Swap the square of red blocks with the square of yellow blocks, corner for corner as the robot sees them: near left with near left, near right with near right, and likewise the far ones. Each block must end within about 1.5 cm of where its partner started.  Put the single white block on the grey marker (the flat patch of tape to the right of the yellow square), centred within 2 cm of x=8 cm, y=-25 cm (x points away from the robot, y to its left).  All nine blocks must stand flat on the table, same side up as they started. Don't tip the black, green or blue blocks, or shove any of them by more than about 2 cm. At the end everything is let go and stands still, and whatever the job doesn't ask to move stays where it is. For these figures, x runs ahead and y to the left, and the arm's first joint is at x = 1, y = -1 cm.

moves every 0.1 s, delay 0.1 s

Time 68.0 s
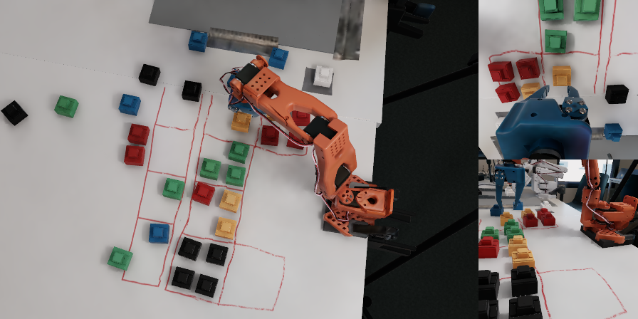C573 R502714338503600501597498476027

R496504499
R496506498
R496506498
R497507497
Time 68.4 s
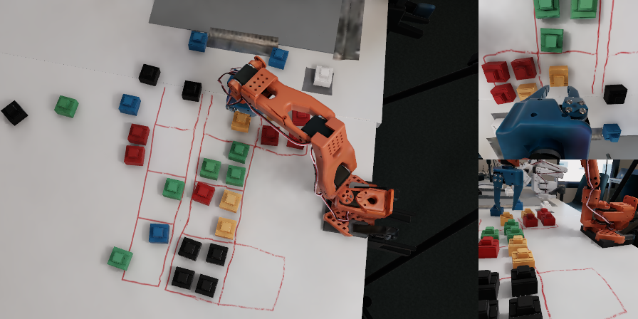C573 R501715339502600502597499476027

R497506498
R497503498
R497500498
R497499498
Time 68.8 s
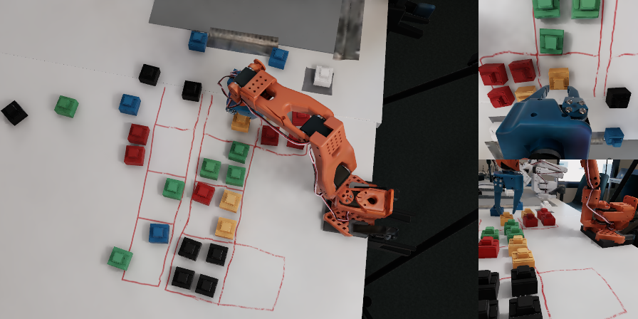C573 R501717339502600502597498476027

R497499498
R496499498
R497499498
hold
hold
